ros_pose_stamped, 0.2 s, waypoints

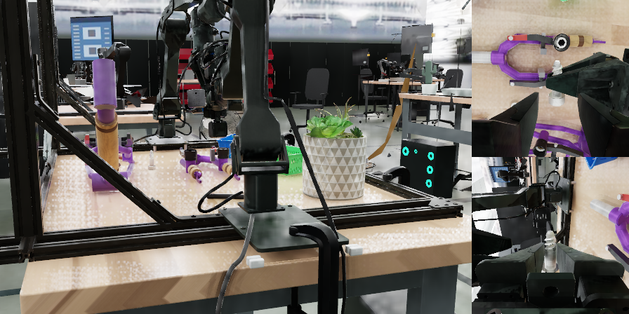R 40 54 176, -9 97 -23, 0 -23 -97, 12. L 39 66 230, 1 -18 -98, 6 -98 18, 31. Camera -283 -1223 269, 30 94 -17, 95 -30 0
right_pose: {position: {x: 0.0395, y: 0.0543, z: 0.1756}, orientation: {x: -0.784, y: -0.026, z: 0.035, w: 0.619}}
right_gripper: {position: 0.0117}
left_pose: {position: {x: 0.0390, y: 0.0656, z: 0.2301}, orientation: {x: 0.995, y: 0.028, z: 0.000, w: 0.093}}
left_gripper: {position: 0.0311}

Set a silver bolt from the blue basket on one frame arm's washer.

right_pose: {position: {x: 0.0395, y: 0.0543, z: 0.1756}, orientation: {x: -0.736, y: 0.267, z: 0.276, w: 0.558}}
right_gripper: {position: 0.0000}
left_pose: {position: {x: 0.0384, y: 0.0664, z: 0.2305}, orientation: {x: 0.931, y: 0.352, z: -0.039, w: 0.089}}
left_gripper: {position: 0.0325}
